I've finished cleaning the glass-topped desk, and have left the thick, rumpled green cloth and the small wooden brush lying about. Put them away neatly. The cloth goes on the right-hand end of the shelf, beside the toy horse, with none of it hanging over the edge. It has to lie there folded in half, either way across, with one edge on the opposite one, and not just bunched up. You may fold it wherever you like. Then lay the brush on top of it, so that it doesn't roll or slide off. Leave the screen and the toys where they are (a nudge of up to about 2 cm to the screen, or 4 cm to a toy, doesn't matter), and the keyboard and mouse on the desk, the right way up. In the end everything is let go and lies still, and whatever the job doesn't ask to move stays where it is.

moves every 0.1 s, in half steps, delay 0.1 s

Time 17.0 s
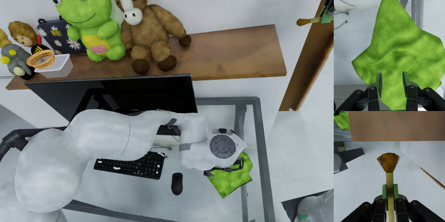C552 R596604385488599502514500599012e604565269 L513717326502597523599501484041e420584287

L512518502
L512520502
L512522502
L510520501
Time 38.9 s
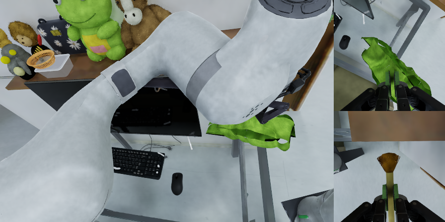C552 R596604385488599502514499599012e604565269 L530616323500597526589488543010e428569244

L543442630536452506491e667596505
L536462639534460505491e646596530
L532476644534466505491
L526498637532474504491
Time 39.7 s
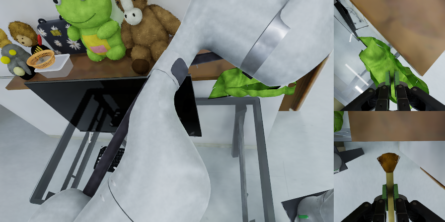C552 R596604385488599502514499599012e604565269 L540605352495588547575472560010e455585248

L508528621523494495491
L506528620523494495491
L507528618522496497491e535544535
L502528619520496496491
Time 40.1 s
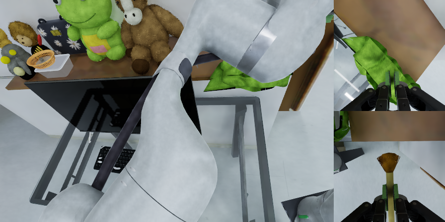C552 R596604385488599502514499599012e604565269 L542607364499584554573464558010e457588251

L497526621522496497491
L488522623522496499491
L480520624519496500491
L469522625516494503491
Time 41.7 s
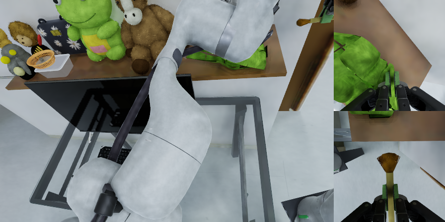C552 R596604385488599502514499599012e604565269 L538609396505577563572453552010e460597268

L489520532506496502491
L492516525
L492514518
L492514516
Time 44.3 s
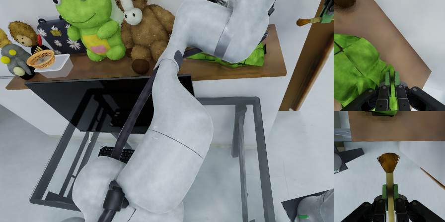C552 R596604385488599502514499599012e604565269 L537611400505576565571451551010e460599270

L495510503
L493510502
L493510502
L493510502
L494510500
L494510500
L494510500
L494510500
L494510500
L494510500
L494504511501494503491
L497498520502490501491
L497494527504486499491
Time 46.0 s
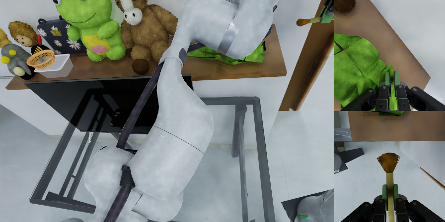C552 R596604385488599502514499599012e604565269 L537610404501575567569452554013e459607279

L496480501503492497509
L497450476503494499508
L496422461501494498500
L491394444501494496500
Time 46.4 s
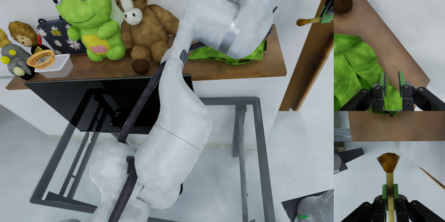C552 R596604385488599502514499599012e604565269 L538610405500574568569451553026e458611285

L482374435503494492500
L475392449503494492500
L470418465502492494500
L470446482501490496500
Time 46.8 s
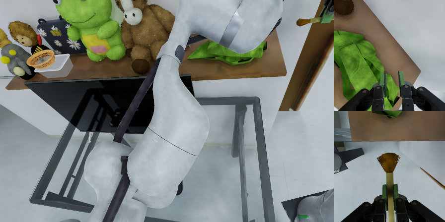C552 R596604385488599502514499599012e604565269 L540599398503573568570449551026e457608284

L474464489501490498500
L475468492501490498500
L477468492501490498500
L480470489501492498500
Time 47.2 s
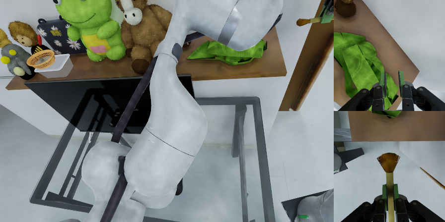C552 R596604385488599502514499599012e604565269 L538597397502572569569449552026e456607284

L485478489
L492490491
L497502497
L500508500
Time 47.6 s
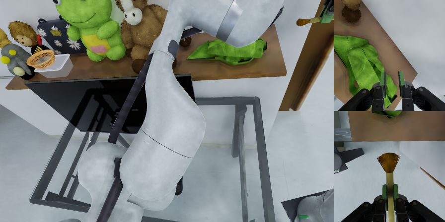C552 R596604385488599502514499599012e604565269 L536593396500572570567448553026e456605283

L503508503
L503504503
L503498503
L503494503
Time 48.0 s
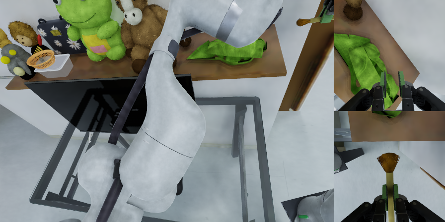C552 R596604385488599502514499599012e604565269 L536595396500573568567449555026e456605282

L503494503
L503496503
hold
hold
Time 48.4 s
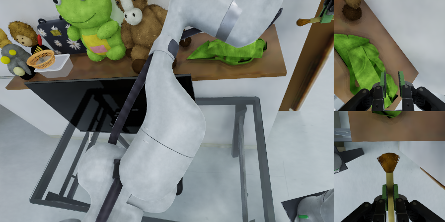C552 R596604385488599502514499599012e604565269 L536594396500573569567448554026e456605282

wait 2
L494496494
L482496485
L464492469e519412355
L435486442e507378296
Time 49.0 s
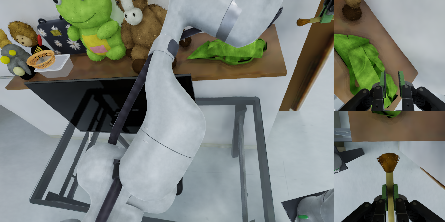C552 R596604385488599502514499599012e604565269 L536593396500572569566448554026e457603279

L430492437e501378296
L395500404493504502500e467360270
R489498501 L357510380489504501500e425354264
R480498504 L335518369487506500500e391362278
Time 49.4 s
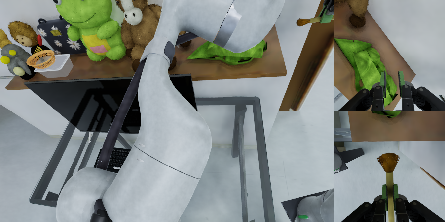C552 R596604385488599502514499599012e604565269 L530586390499568573566445552026e457592260

R482498503 L362530395485506499500e395396334
R446496509498506499490 L361534399486508497500e386416354
R451496509498506499490 L401530431491508497500
R421494516498512499490 L389508427494506498500
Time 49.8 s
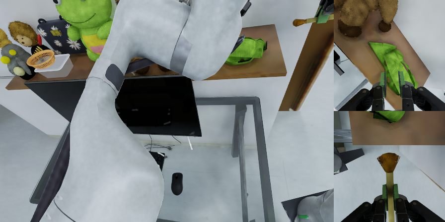C552 R592603386488599502513500599012e603565270 L510588374499572570566448554026e446578235

R385492523498516499490 L370490421
R349490530500520500490 L345472408
R326488535500520500490 L342462405509500499500
R321488537501522498490 L345452402511498497500
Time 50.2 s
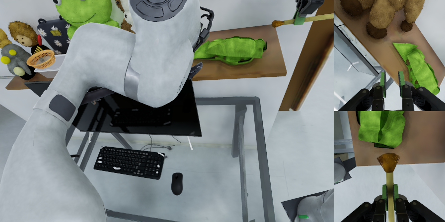C552 R575603388488599502518501598012e599565274 L492594364501576565568452555026e433573220

R340492537501520498490 L367446407514496496500
R357494537500520500490 L382444412516496497500
R379496533502518501490 L413448427514496496500
R396494528502516501490 L434452440513498494500
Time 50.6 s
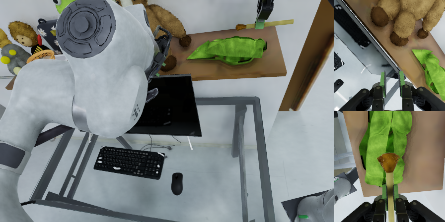C552 R550603393488599502526501597012e592565281 L472593354499576565568453556026e427575205

R421492522502514501490 L460454455511500493500
R438492515502512501490 L477456467509500492500
R463490509502510501490 L489454475509502492500
R478490503502508501490 L496454480507502492500
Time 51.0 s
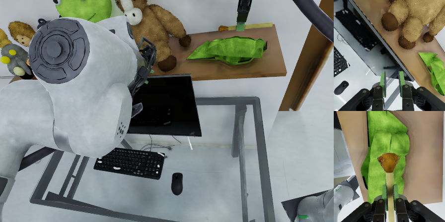C552 R539603396489599502529501596012e587566287 L466593349497575567568452556026e426578198

R488488498502508501490 L500452481507502492500
R491490495502508501490 L500450481507502492500
R492490493502506501490 L500450481507502492500
R492492493 L499454483506502494500
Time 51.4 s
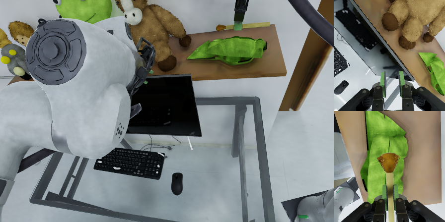C552 R538603397489599503531501595012e586566288 L465592349499574567567451556026e426579197

R496494494 L501466485506502496500
R501498496 L503482491
R505498497 L503496497
R507500498 L501504503
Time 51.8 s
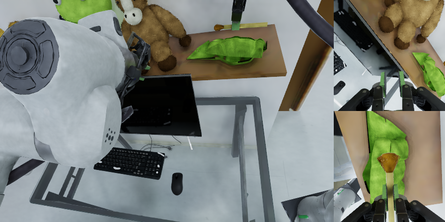C552 R536602397488599503532501595012e586566288 L465586346501571570567447553026e426581195

R506500496 L500506506
R504500495 L500506506
R503500497 L502504507
R503502497 L502504507
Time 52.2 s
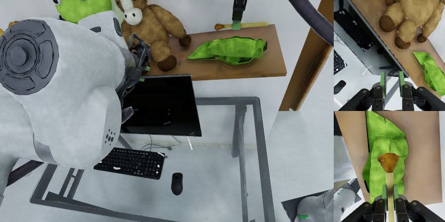C552 R536601397488599503533501595012e586566288 L465587346501572570567448553026e426581194

R503504497 L501502509
R503506497 L501502509
R503506497 L502502507
R503504499 L503500505
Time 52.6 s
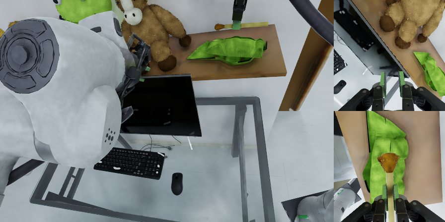C552 R537602396488599503533501595012e586566288 L465587346501572569567448554026e426581195

L503498503
L503496503
L504494501
L504496501
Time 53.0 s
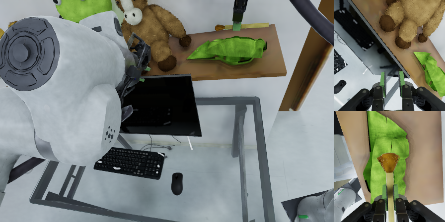C552 R537602396488599503532501595012e586566287 L465587347501573569567448554026e426581195

hold
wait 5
R500506500500502500490
R500512500499502497490
R500514500
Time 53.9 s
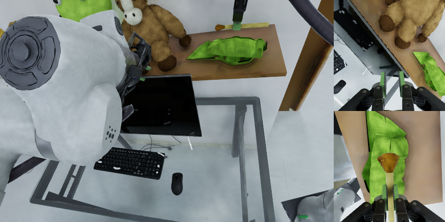C552 R537602396489599503532500595012e586566287 L466587347501572569567448553026e426580195

R501516498499504497490
R498518499499506497490
R499516497499506497490
R497518497499506497490
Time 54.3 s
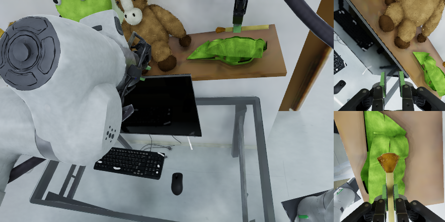C552 R537605397490599503533501594012e586566287 L466587347501572569567448553026e426580195

R497516497499506497490
R497516497499506497490
R499516496499506497490
R499516496499506497490
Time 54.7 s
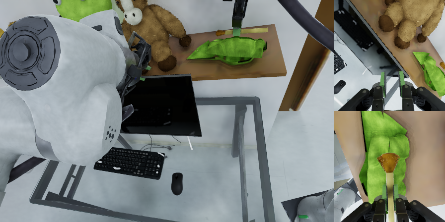C552 R537608397491600502535501594012e586566287 L466587347501572569567448553026e426580195

R499514497
R497514497
R497514497
R497512495
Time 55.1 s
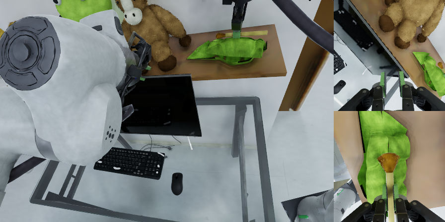C552 R537610397492600502535501593012e586566287 L466587347501572569567448553026e426580195

R499512496
R499514496
R499512496
R497516495
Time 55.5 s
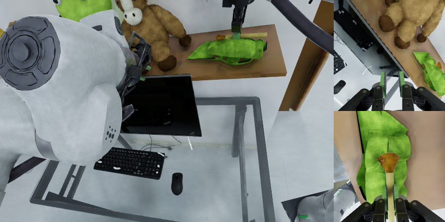C552 R537612397492600502536501593012e587566287 L466587347501572569567448553026e426580195

R497518495
R497518495
R500500500500500500490
R500500500
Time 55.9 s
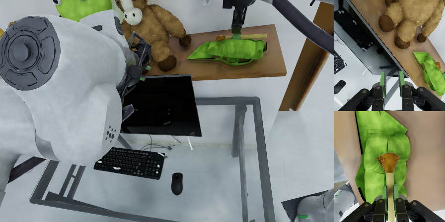C552 R537613397492600503536500593012e587565286 L466587347501572569567448553026e426580195

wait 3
R499500497500502500490
R497502495
R498500493500504500514
R498500493
R498498493500504500520
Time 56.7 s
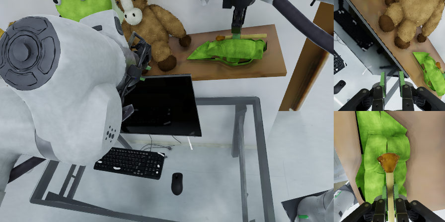C552 R537613397492600504536500593016e587565286 L466587347501572569567448553026e426580195

R499498496498504499511
R504474495498504499506
R508450494
R520420490
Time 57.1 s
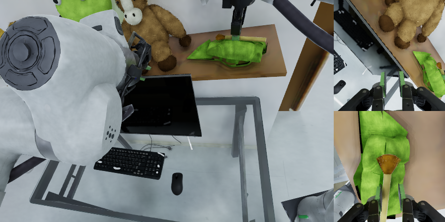C552 R537612397492600504536499593032e587565286 L466587347501572569567448553026e426580195

R529398489
R556392479
R577396471
R582414468
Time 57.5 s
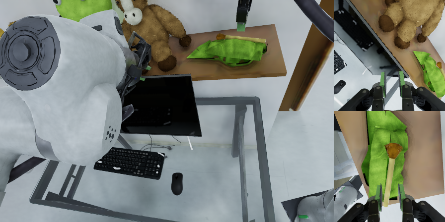C552 R541599393492600504537499593032e588565285 L466587347501572569567448553026e426580195

R580428468
R561448474
R544464481
R526480492
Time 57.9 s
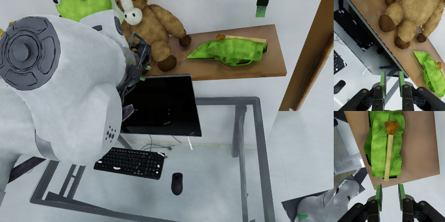C552 R552588388492600504539499592032e591565282 L466587347501572569567448553026e426580195

R515490499
R509494503
R508496503
R508494503
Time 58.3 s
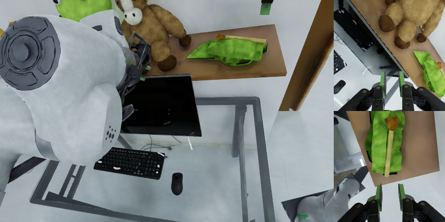C552 R554587387492600504539499592032e592565281 L466587347501572569567448553026e426580195

R507494504
R504496506
R499498508
R497502508
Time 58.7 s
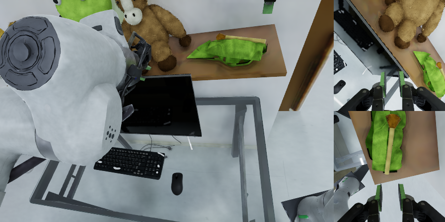C552 R555586387492600503537500593032e592565281 L466587347501572569567448553026e426580195

R496502507
R497502503
hold
hold
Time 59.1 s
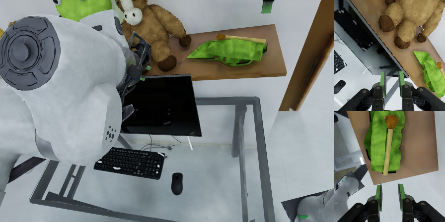C552 R555587388493600503537500593032e591565283 L466587347501572569567448553026e426580195

R499498496
R499498496
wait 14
R487516483504520501495
R477528467506538502495
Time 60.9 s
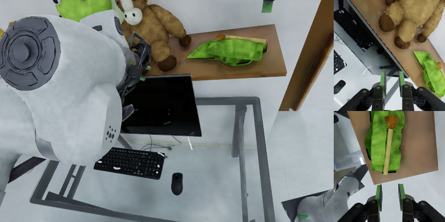C552 R555586388492600503538500593032e591565282 L466587347501572569567448553026e426580195

R463542447510562501487
R455550432515578501492
R456556424518586497485
R463560422520590496493
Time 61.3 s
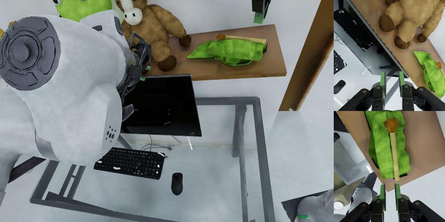C552 R548591381491599507563500578019e595565274 L466587347501572569567448553026e426580195

R470564427520590496486
R475566435521592494493
R482574447520584496488
R484580459518576496495
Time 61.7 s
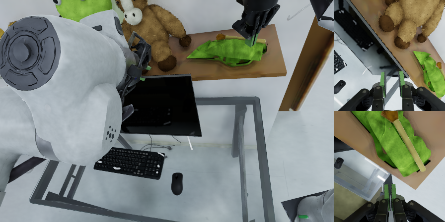C552 R540600369497599515590497542005e599566259 L466587347501572569567448553026e426580195

R493594477518558497495
R500606487518544497500
R507604498516532497500
R509596503515526499500
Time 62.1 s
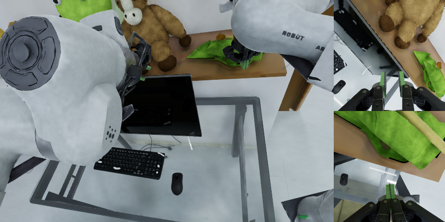C552 R536615363501598519599496515000e600568251 L466587347501572569567448553026e426580195

R513566513513520498500
R514540522514516496500
R513514530512510496500
R513498538512508496500
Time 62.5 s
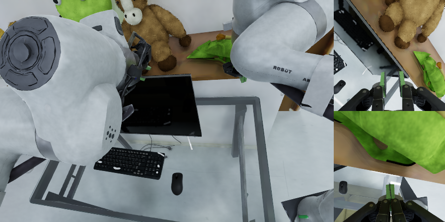C552 R536628363502598520600497507000e600569248 L466587347501572569567448553026e426580195

R511490542512506496500
R510490546510504495500
R509492547508504494500
R508492551508502494500
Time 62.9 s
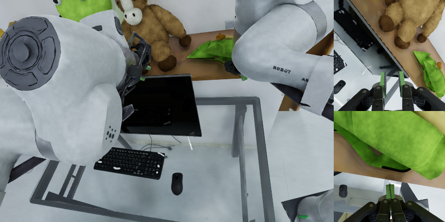C552 R537628366502597522600497505000e599569248 L466587347501572569567448553026e426580195

R507494555506502494500
R506492559506500496500
R503490560506500496500
R504488563504500495500
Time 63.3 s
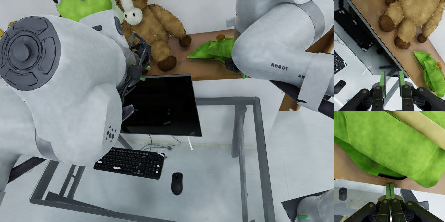C552 R538629369502597523600497504000e598568249 L466587347501572569567448553026e426580195

R501484540504498493500
R500480519504498493500
R497466495504498493500
R497450476504498493500
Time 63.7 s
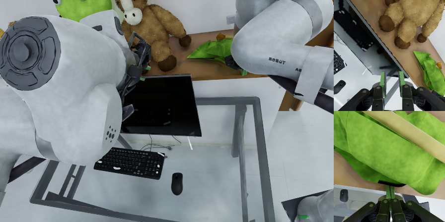C552 R538628371501597523600498503000e598568251 L466587347501572569567448553026e426580195

R501412471504498493500
R505378472506498494500
R506366481506498496500
R508370490505498497500
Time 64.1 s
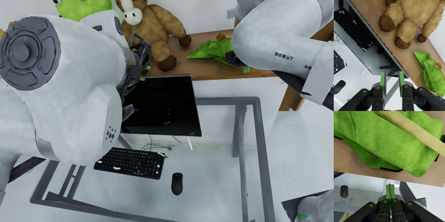C552 R539618366503597523600496504000e598568249 L466587347501572569567448553026e426580195

R505400497
R503426505
R501456509
R502474513
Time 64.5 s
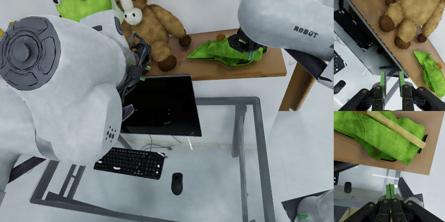C552 R539605364502597525600497504000e599569248 L466587347501572569567448553026e426580195

R501484515
R501486515
R501486515
R501486517
R501488517
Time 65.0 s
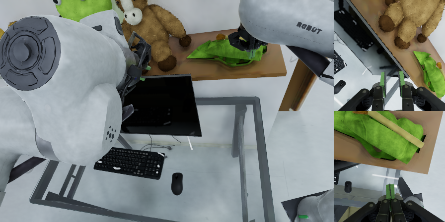C552 R540603363502597525600497504000e599569248 L466587347501572569567448553026e426580195

R501492515
R503496511
R502498507
hold
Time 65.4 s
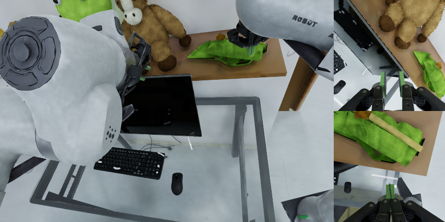C552 R539602365503597525600495505000e598568250 L466587347501572569567448553026e426580195

hold
R501500496
R501500496
R501500496
R499500496
R499500496
R499500496
R499500496
R499500496
R501500496
R501500496
R501502496
R501502496
R501502496
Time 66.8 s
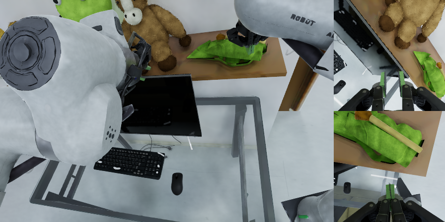C552 R539602366504597525600495505000e598568250 L466587347501572569567448553026e426580195

R501504496
R503504499
R501504498
hold
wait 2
